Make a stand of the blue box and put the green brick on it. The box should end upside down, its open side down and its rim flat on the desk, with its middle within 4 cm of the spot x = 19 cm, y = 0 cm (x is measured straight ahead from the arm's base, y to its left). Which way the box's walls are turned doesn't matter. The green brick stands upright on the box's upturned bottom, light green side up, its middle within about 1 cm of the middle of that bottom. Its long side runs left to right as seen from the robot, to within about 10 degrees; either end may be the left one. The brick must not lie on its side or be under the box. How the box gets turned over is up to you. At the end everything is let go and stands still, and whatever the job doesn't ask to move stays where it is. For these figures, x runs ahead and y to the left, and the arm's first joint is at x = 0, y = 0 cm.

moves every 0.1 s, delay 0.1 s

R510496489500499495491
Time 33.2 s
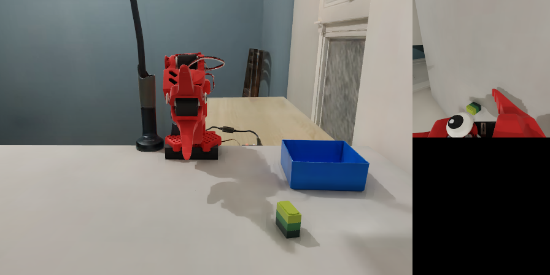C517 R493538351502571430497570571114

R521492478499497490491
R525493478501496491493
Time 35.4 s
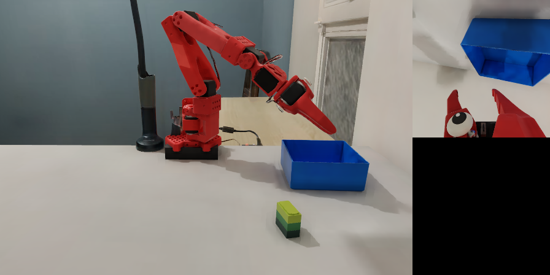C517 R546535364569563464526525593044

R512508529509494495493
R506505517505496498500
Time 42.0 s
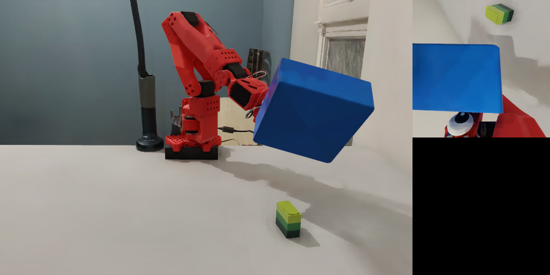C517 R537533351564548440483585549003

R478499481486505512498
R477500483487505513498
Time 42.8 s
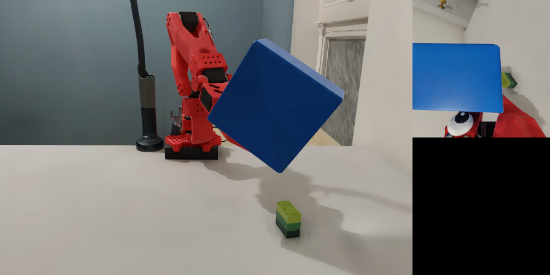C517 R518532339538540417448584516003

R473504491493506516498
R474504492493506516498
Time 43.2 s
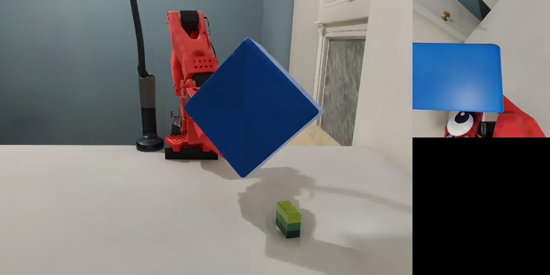C517 R510533336526538411431572511003

R472507496496506517498
R473507497496506517498
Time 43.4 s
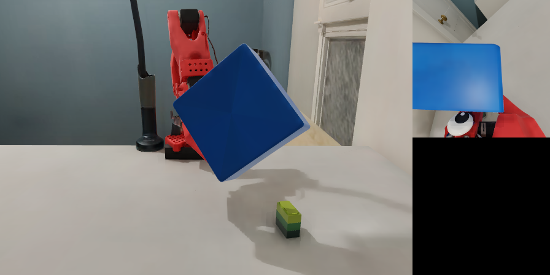C517 R505534335518537409423562510003

R472510499498507517498
R472511500498507518498
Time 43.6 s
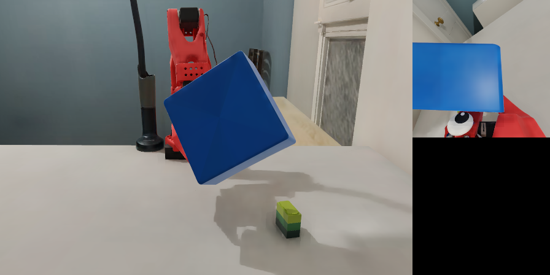C517 R500535334510535407415552511003

R472513501499507518498
R472514503501507517498
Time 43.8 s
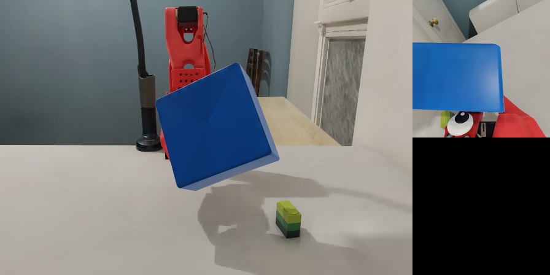C517 R495537334502534406409540512003

R473514503501507517498
R483510503501505510498
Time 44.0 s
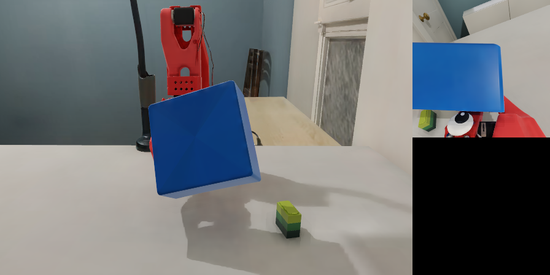C517 R489541335492534406404524517003

R485509502501505508498
R483508502500504511498
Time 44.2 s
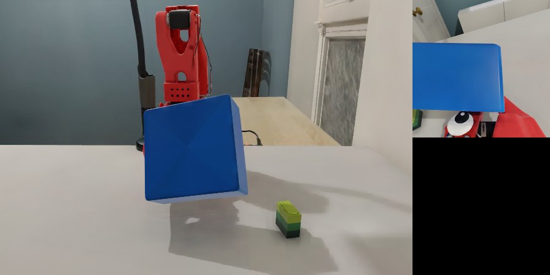C517 R487542335490534407404521518003

R483509503501505510498
R487506502501504506498
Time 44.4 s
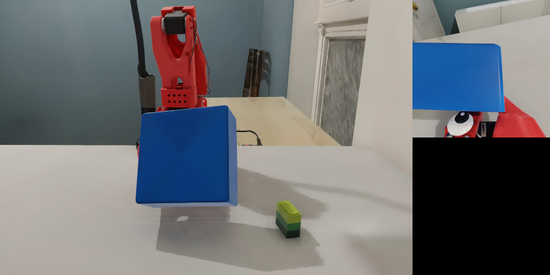C517 R485544336485534407403512520003

R490506501501504504498
R491506501499503504498
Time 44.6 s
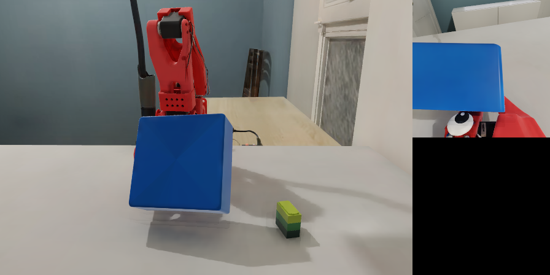C517 R483545336483534408403508521003

R491507502500503503498
R493507502501503503498
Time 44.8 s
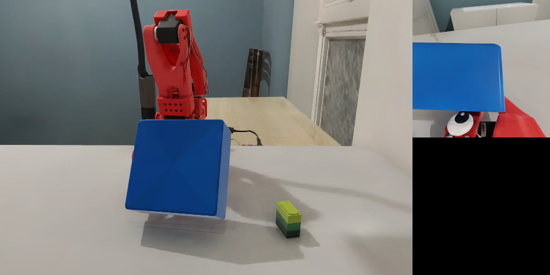C517 R482547336481534408403505522003

R493506501500503503498
R492506501500503503498
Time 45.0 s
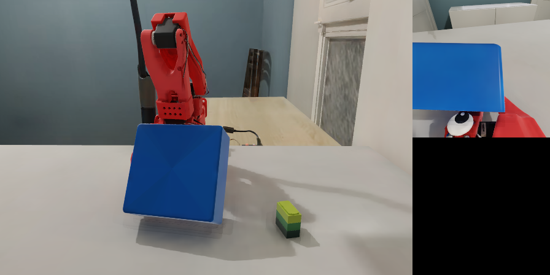C517 R481547336480533408403503522003

R493505501500503502498
R495504502
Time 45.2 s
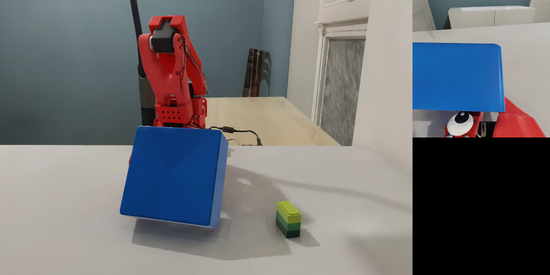C517 R480548336478531407403501523003

R497503502
R497503502
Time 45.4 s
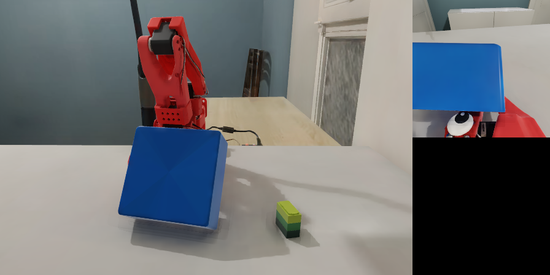C517 R480548336478531407403501523003

R497502502
R496502502
R497503502
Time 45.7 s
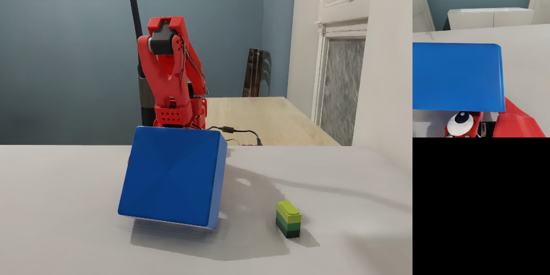C517 R480548336478531407403501524003

R498502501
hold
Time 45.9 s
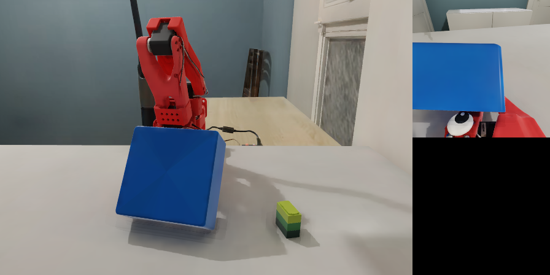C517 R479548336477530407403501524003

hold
R500501501501500500516
R500501501501500500516
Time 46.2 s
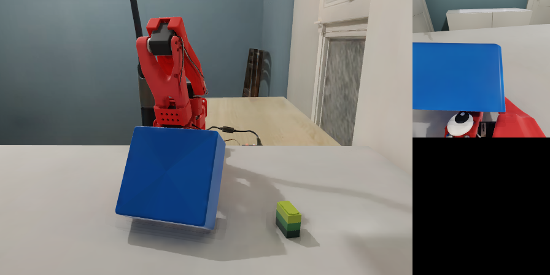C517 R479548336477531408403501525004

R500501500500500500513
hold
